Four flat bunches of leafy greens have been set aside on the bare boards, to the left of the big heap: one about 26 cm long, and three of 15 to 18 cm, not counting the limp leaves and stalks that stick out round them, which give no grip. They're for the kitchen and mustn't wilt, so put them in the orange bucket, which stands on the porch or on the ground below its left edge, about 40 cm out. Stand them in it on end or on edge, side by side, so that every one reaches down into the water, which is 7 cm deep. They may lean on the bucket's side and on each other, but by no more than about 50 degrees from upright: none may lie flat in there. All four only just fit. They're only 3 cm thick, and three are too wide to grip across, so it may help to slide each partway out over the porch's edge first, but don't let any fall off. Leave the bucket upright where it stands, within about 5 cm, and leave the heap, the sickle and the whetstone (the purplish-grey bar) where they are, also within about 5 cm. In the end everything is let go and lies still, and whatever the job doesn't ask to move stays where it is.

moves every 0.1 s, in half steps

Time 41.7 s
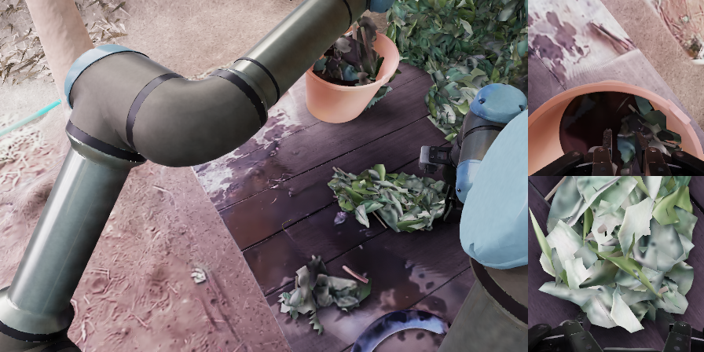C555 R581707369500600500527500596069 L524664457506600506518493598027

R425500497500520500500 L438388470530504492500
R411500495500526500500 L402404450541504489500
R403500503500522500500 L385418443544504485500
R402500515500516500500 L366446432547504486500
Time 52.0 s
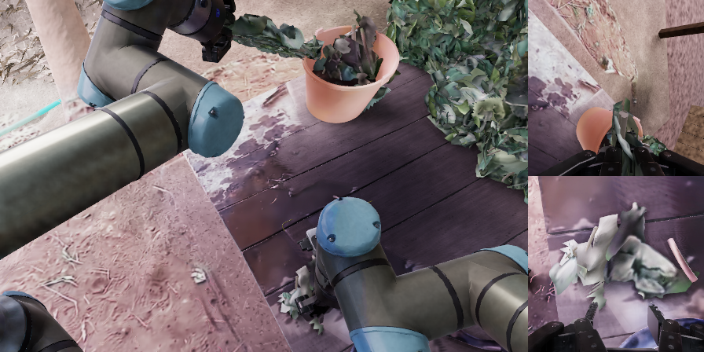C555 R516694311500600499594500533054 L479616415524575562519434573009

L614432564447488519492
L627450571447490519492
L631466576449490519492
L625494572457492517492
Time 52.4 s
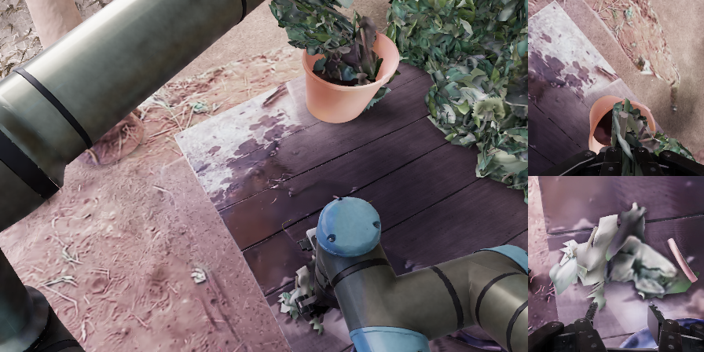C555 R516694311500600499594500533054 L501607428510593535520464591009

L616512568462492514492
L586524547476494510492
L562522534483496506492
L527516514492498502492
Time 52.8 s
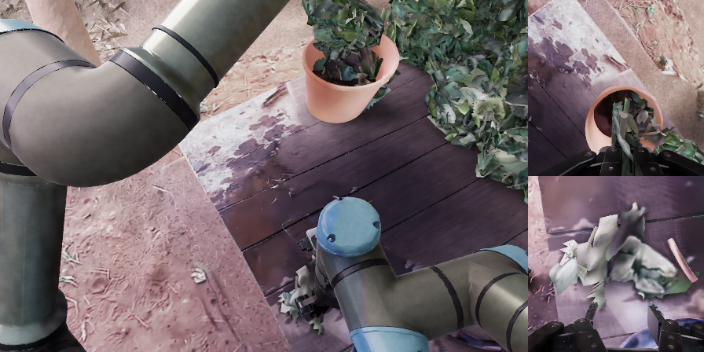C555 R516694311500600499594500533054 L516610436504598521518479596009

L512508507
hold
hold
hold
L502520504496500502492
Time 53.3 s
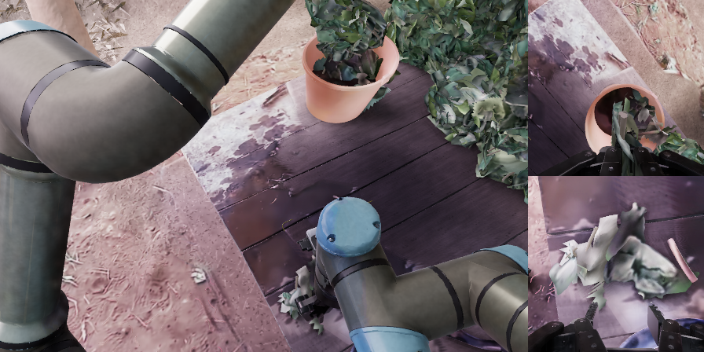C555 R516694311500600499594500533054 L517611437504598519518480596009

L502542508495500503492
L505574515491500504492
L504592518489500505492
L505602520487500506492
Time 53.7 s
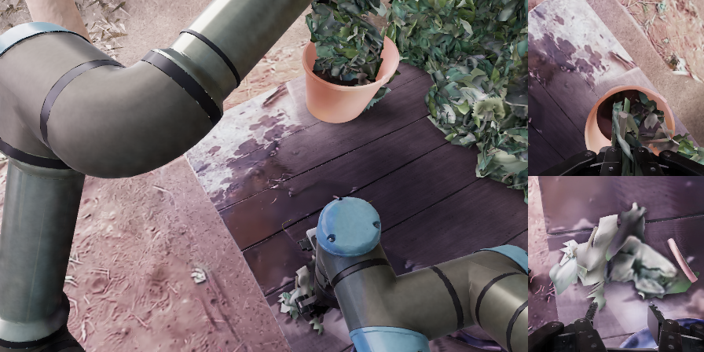C555 R516694311500600499594500533054 L518623439501599514518486597009

L505602520487500506492
L505598520489500505492
L504596518489500505492
L503578514493500504492
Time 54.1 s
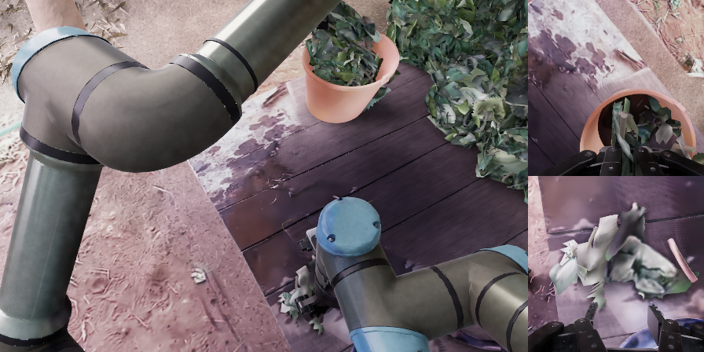C555 R516694311500600499594500533054 L518640443498600507518493598009

L503566510
L503548505
L501544502
L501536502
